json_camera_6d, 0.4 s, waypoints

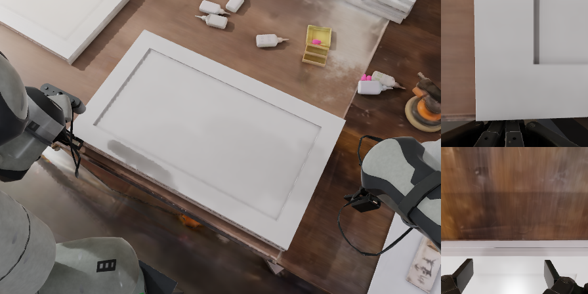R 309 81 833, -26 23 94, -49 81 -33, 87. L -397 -5 1005, 16 33 93, 87 40 -29, 0. Camera 955, 0 -37 -93
{"right": {"position": [0.309, 0.081, 0.833], "rotation": [0.835, 0.541, 0.098, -0.487, 0.810, -0.327], "gripper": 0.087}, "left": {"position": [-0.397, -0.005, 1.005], "rotation": [0.468, -0.856, 0.220, 0.869, 0.400, -0.293], "gripper": 0.000}}

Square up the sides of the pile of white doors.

{"right": {"position": [0.309, 0.081, 0.833], "rotation": [0.836, 0.540, 0.099, -0.485, 0.811, -0.327], "gripper": 0.088}, "left": {"position": [-0.410, -0.011, 0.938], "rotation": [0.133, -0.926, 0.352, 0.974, 0.057, -0.217], "gripper": 0.000}}
